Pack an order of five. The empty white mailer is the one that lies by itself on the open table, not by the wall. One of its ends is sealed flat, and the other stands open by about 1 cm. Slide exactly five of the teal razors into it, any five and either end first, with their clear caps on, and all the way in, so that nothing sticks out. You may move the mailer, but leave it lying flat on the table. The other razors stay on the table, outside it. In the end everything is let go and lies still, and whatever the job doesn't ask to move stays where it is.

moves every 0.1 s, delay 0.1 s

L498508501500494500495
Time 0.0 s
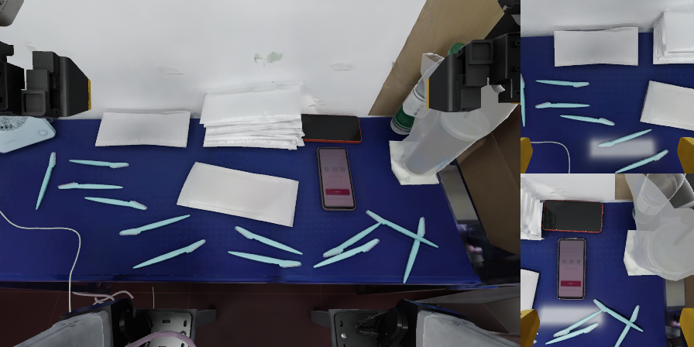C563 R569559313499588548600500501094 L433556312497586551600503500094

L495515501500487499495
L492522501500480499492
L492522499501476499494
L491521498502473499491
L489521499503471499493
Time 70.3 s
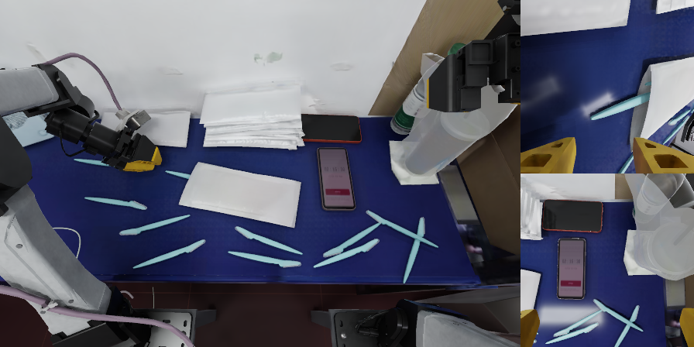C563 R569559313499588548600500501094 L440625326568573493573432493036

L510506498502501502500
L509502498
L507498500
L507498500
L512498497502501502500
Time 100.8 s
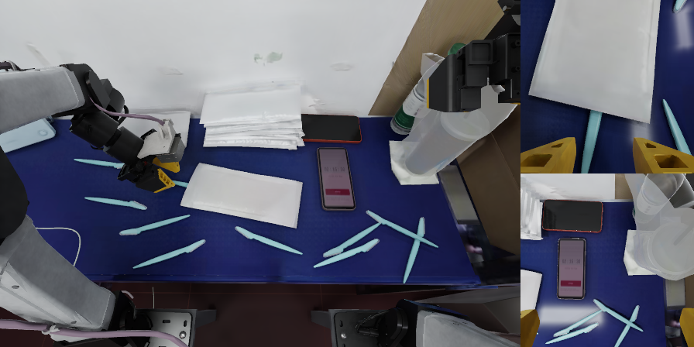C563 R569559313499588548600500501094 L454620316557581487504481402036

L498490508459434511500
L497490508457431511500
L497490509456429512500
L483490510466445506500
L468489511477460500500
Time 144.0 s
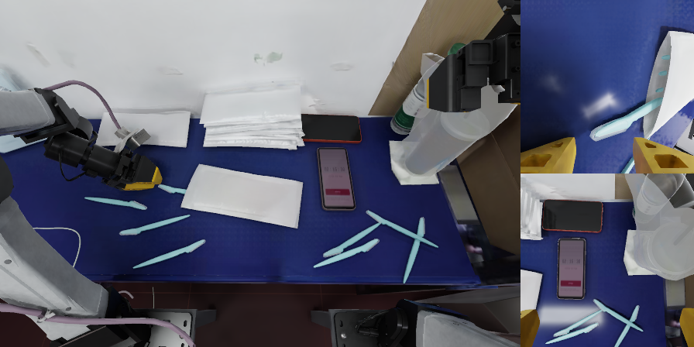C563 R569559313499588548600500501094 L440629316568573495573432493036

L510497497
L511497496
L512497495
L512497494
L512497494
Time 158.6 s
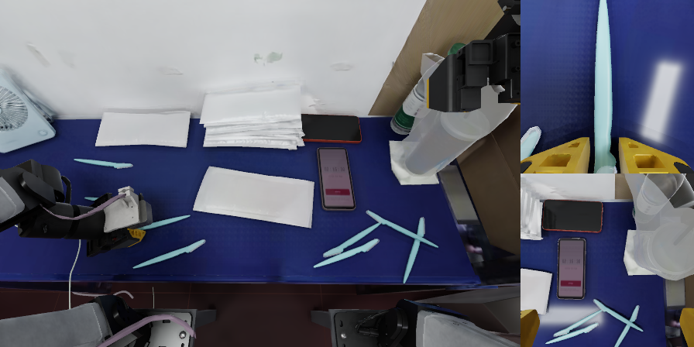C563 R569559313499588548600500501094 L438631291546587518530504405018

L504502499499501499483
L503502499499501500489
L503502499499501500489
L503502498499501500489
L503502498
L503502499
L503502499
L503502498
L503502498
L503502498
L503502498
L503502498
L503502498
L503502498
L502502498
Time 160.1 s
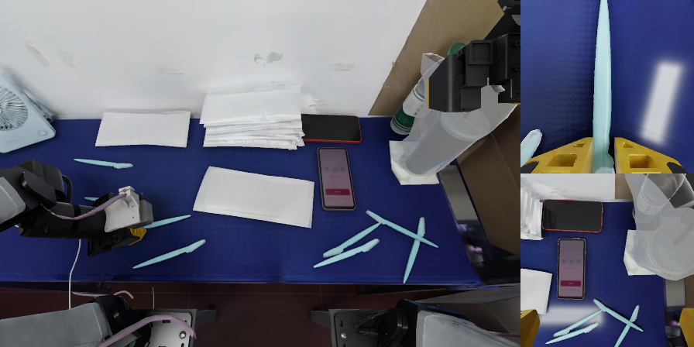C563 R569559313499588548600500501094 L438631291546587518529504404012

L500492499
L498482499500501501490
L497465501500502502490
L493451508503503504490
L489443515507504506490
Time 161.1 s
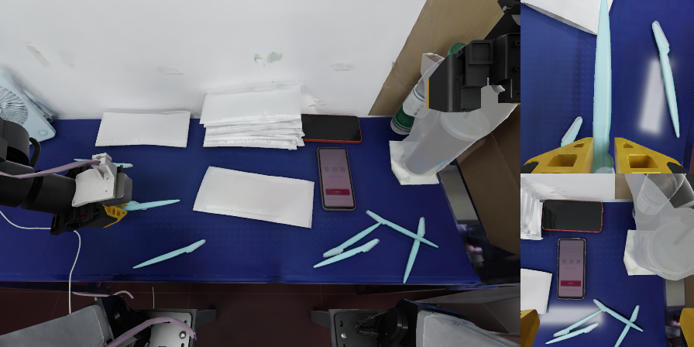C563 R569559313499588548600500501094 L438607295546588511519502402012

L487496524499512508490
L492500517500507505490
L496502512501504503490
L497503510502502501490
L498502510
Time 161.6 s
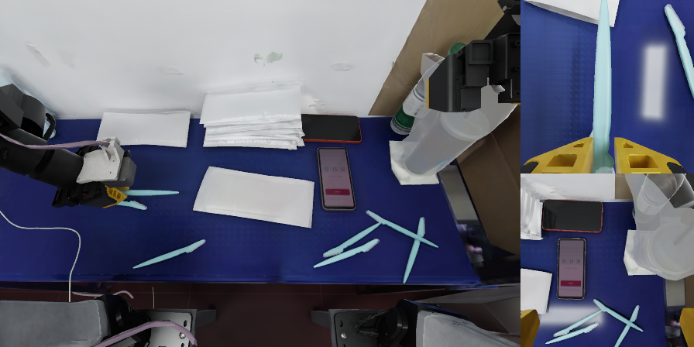C563 R569559313499588548600500501094 L436609302543590503508500400012

L498501508
L500501507501500500490
L501503506
L501502505501499499490
L501501503
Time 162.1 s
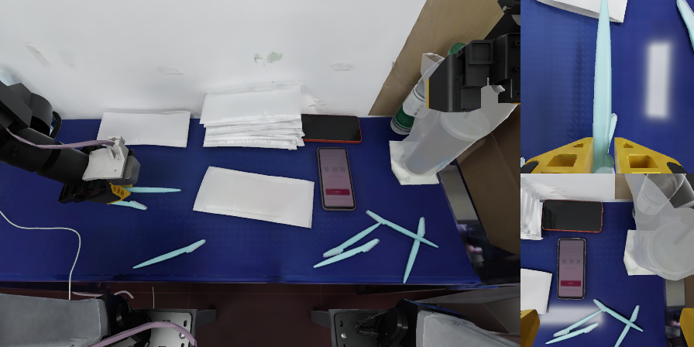C563 R569559313499588548600500501094 L436611305543590504506501400012

L502501502
L501501502
hold
hold
L501498501
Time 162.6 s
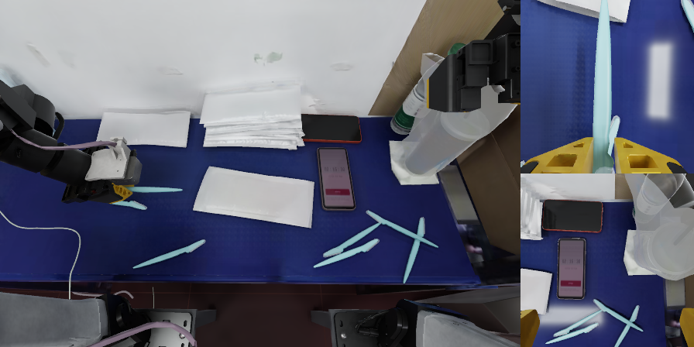C563 R569559313499588548600500501094 L436612305543590504506502400012

L501498501
hold
hold
hold
hold
hold
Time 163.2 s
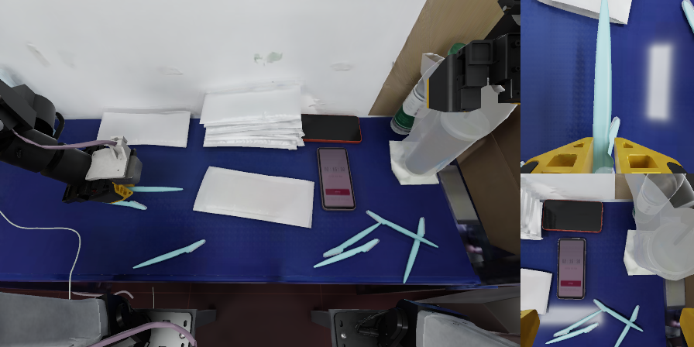C563 R569559313499588548600500501094 L437612305543590504507502400012

hold
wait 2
L500508501501499499490
L501517500
L502525496499497498490
L503527493497497498490
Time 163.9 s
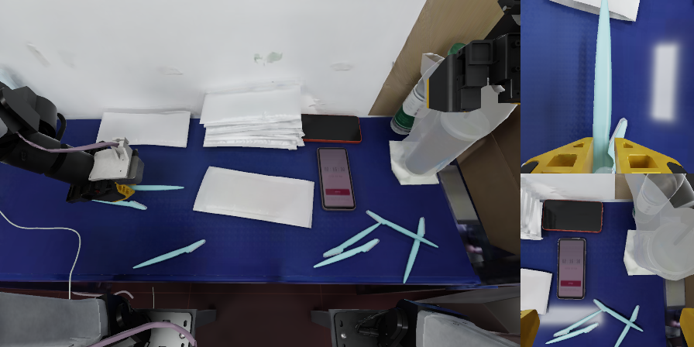C563 R569559313499588548600500501094 L437615307543590507508504400012

L503523493497497498490
L502515494497498498492
L502512495498498499492
L501512497499498499492
L501512496
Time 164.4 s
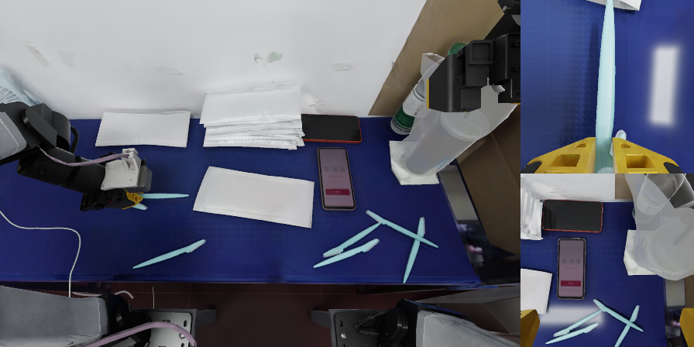C563 R569559313499588548600500501094 L437622306544589508510504401009

L502512495498498499492
L501509495
L502509495
L502509496
L502510496498500499492
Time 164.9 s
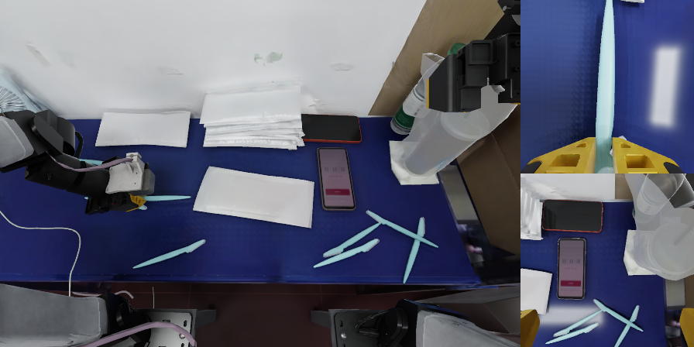C563 R569559313499588548600500501094 L438625306544589509512504401009

L502507496
L502505496
L502503496
L502503496
L502503496
L501503496
L501503496
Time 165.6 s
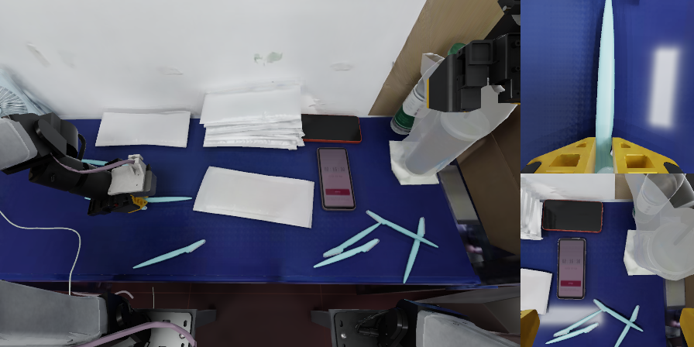C563 R569559313499588548600500501094 L438627305544589508512503401009

L501502497
L501502498
L501502498
L501502498
L501502498
L501502498
L500501498
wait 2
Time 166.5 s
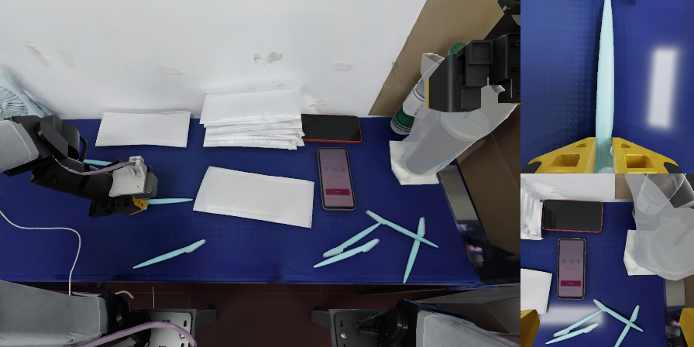C563 R569559313499588548600500501094 L438627305545589507512502401009

hold
L504501500500501500492
L507502500500502499492
L510502500500503498492
L510502501499503498492
L507502501
L506501501
L507500502501502499492
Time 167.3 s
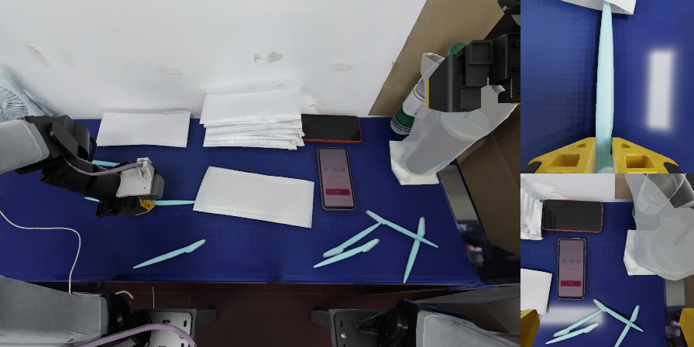C563 R569559313499588548600500501094 L442628304547588504508501400009

L509500502
L507500501
L504500501
hold
L499499501
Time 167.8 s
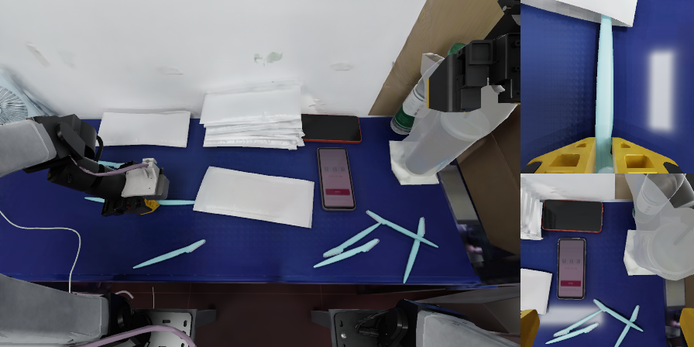C563 R569559313499588548600500501094 L444629305547588504506501400009

L498498500
L498498501
L498499501
L498499502
L498499501
L498499501
L498499501
L498499501
L498499501
L498499501
L498499501
L499499501
L499499501
hold
L508500503500503499492
L517501504500505498492
L523502505501506497492
L527501506501507497492
L529500504500506498492
L532500502499506499492
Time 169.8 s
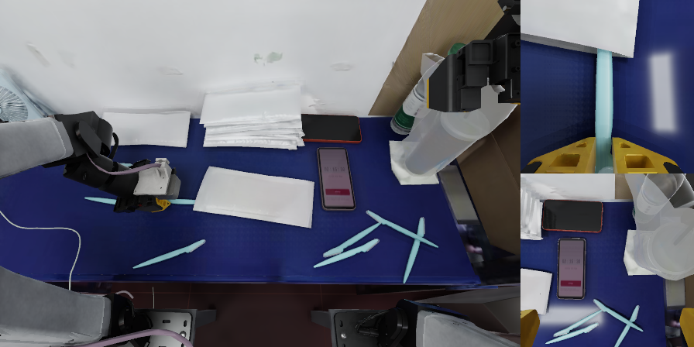C563 R569559313499588548600500501094 L451629306550587501498502400009

L529499502499505499492
L526500502499504499492
L515500502
L508499502
L503499502499499500528
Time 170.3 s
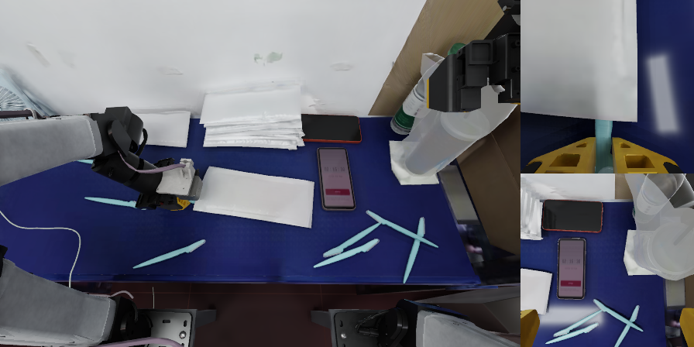C563 R569559313499588548600500501094 L461630306550586496490502401009

L502499502500499500528
L502499502500499500519
L502499502
L502499502
L502499502
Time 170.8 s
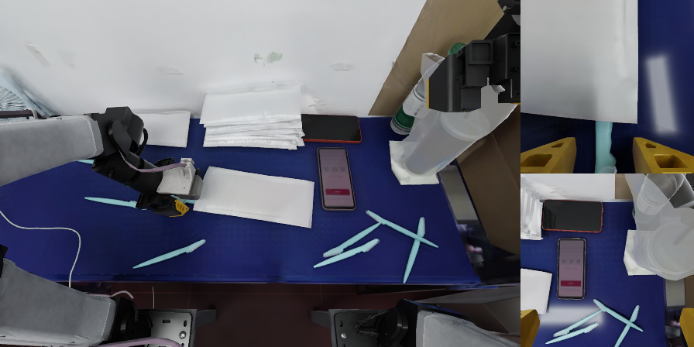C563 R569559313499588548600500501094 L461630306550586496491501400036

L497488502497495501500
L493477502493491501500
L490464506491486501500
L488456511492483501500
L489467512484466504500
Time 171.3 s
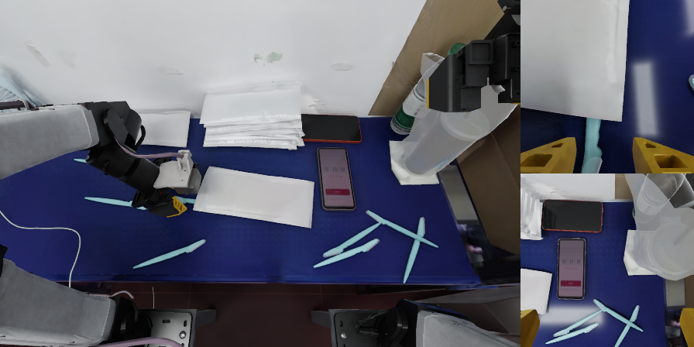C563 R569559313499588548600500501094 L460624305551585490498489401036

L492478511477450506500
L495487507469438507500
L496489505464432508500
L496489505462429508500
L496489505461427508500
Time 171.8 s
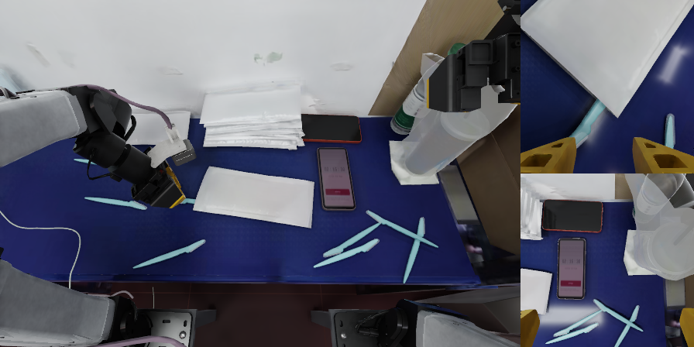C563 R569559313499588548600500501094 L458620307550586491556460427036

L482489506469446502500
L468489507479466495500
L471492510491483495500
L474498510496493493500
L476497507498498491500
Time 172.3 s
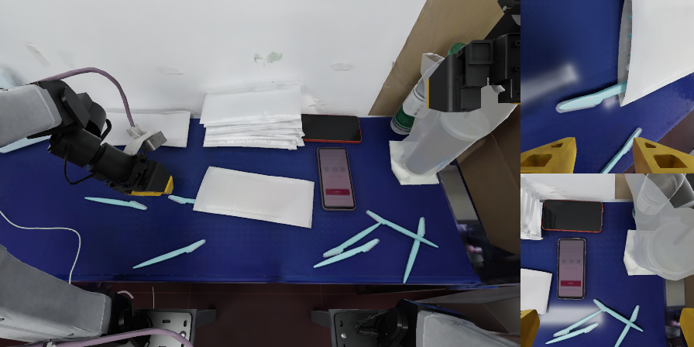C563 R569559313499588548600500501094 L450619307556582489581443486036

L474499508499499490500
L479499507502500493500
L490502507504502496500
L498504506504502497500
L500507505503501497500
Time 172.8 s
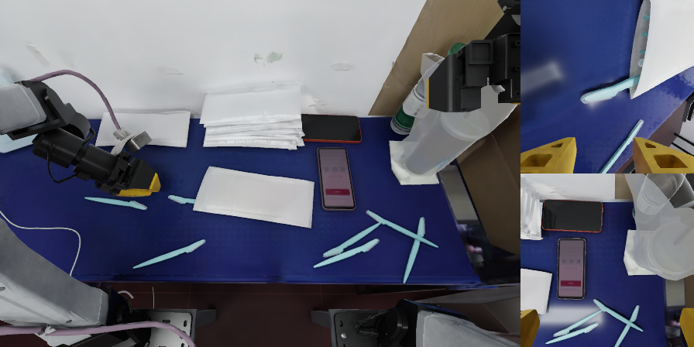C563 R569559313499588548600500501094 L444620308564576488575435491036

L500508505502501498500
L500506503
L501507501501500498500
L501507501
L502506499
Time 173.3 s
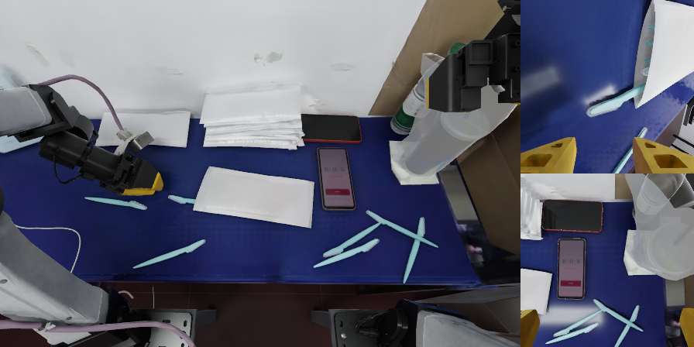C563 R569559313499588548600500501094 L444623310566574490574433490036

L502506497
L502506498
L501505497
L501504497
L501503497
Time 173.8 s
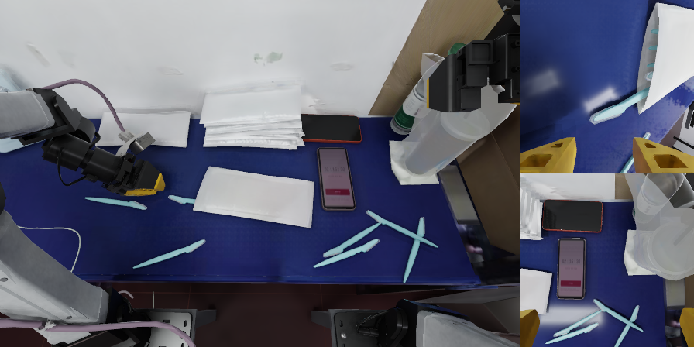C563 R569559313499588548600500501094 L444624311567574491573433490036

L501503497
L501503497
L501503497
L501502497
L501502497
L501502498
L501502498
L501502498
L501502498
L501502498
L500501498
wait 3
L502503499501500501500
L504505499503501501500
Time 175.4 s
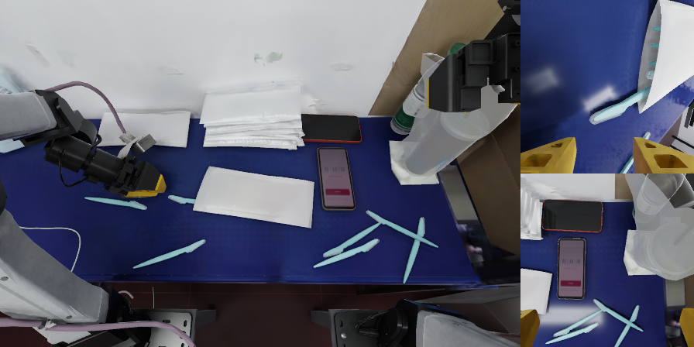C563 R569559313499588548600500501094 L445625310567574490573432491036

L505505498
L505503499
L505501500
L506500501
L507499501
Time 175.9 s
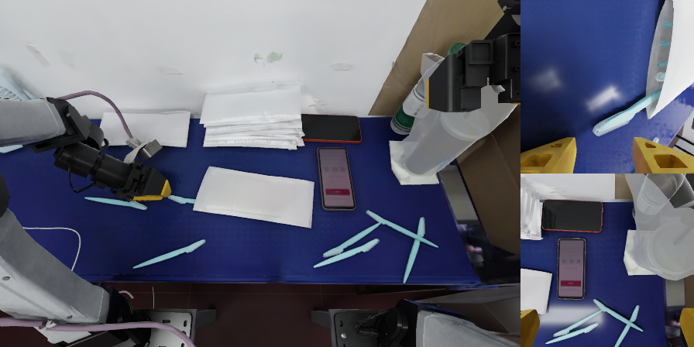C563 R569559313499588548600500501094 L447629309567574490573433488036

L509498500
L510497498
L511497497
L511495496499500501500
L511493495498500500500
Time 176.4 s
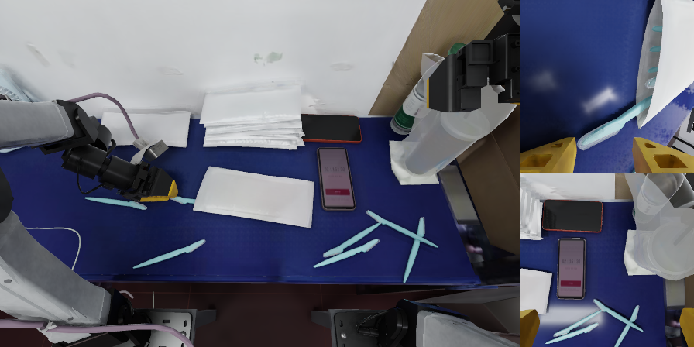C563 R569559313499588548600500501094 L451629309568573490572431489036

L510492496499500499500
L509491498500500498500
L510491500502499498500
L510491502503499498500
L511491502503499497500
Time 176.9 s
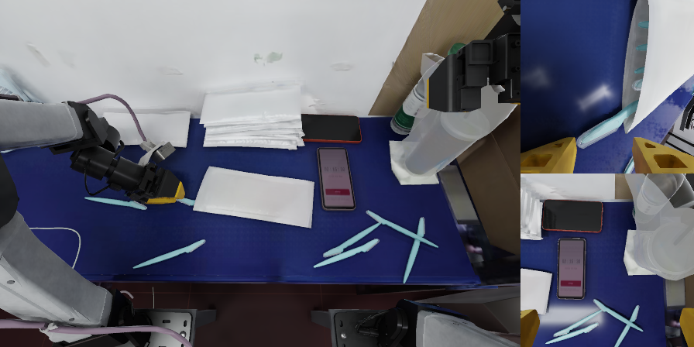C563 R569559313499588548600500501094 L455629307570571488570429491036

L511491503503499497500
L508492502503499498500
L507492502502499498500
L508492502502499498500
L508492502502499498500
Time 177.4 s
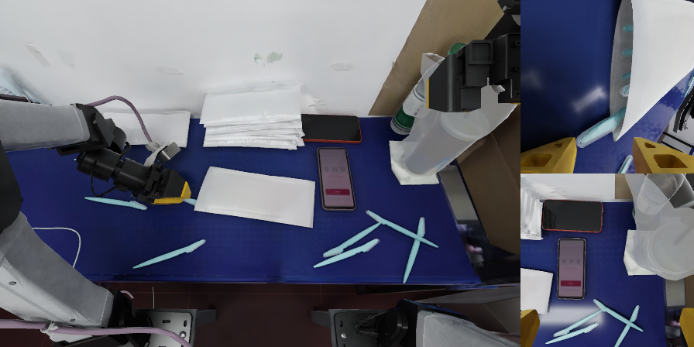C563 R569559313499588548600500501094 L458628307572568488567427491036

L505492502
L502493502
L501496502
L500499502502500500500
L500498501
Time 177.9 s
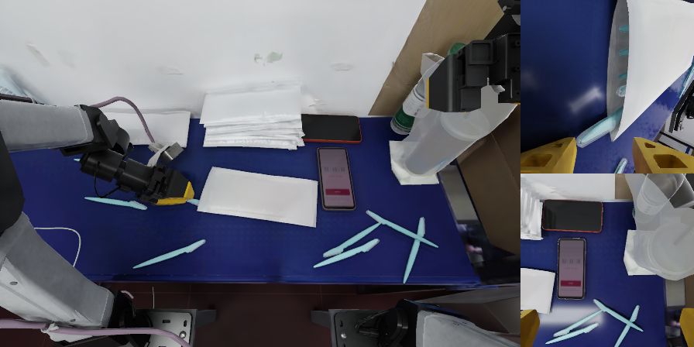C563 R569559313499588548600500501094 L460628307574566488566425492036

L500498501
L500498501
L500498501
L500498501
L500498501
L500498501
L500498501
L500498501
L500498501
L500498501
hold
L499498501
L499498501
L499498501
L499497501
L499496502502500501500
L500495502
L501495501503499501500
L502495501
L503495500501498500500
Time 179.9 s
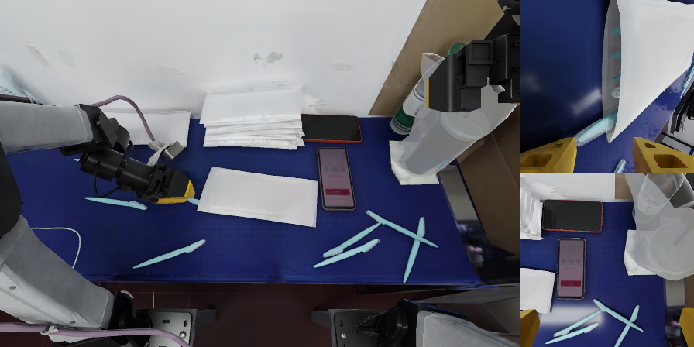C563 R569559313499588548600500501094 L461627307573567490566426490036

L505496501
L506497500
L506497500
L506497500
L504497501
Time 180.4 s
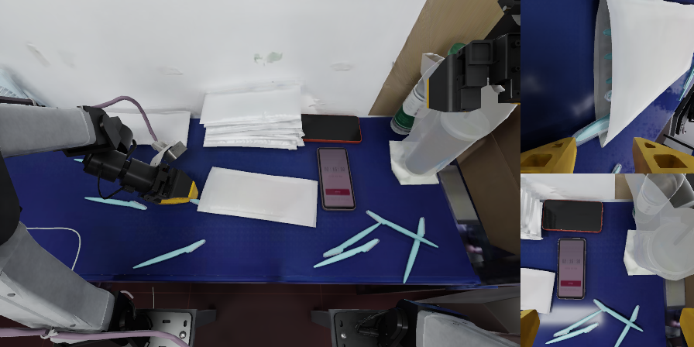C563 R569559313499588548600500501094 L462627307573568491567426489036

L502496501
L501499501499499499500
L500501500498499499500
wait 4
L497499507502499499500
L493496514505499500500
